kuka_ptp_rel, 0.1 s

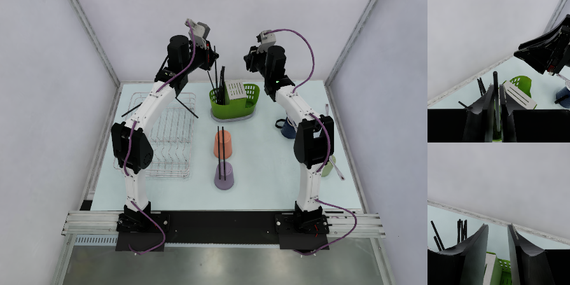R joints 15 120 105 11 -8 5, 612 -114 295, 92 38 -7, 38 -92 -10, 23. L joints -23 115 115 -5 16 -4, 544 24 363, 77 -63 -9, -62 -78 10, 4. Camera -188 7 960, 50 3 -86, 1 -100 -2

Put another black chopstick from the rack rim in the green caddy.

R: GRIP(23.0)
L: PTP_REL {A1 0.01, A2 1.11, A3 -0.17, A4 -0.03, A5 0.00, A6 0.06}
L: GRIP(0.0)
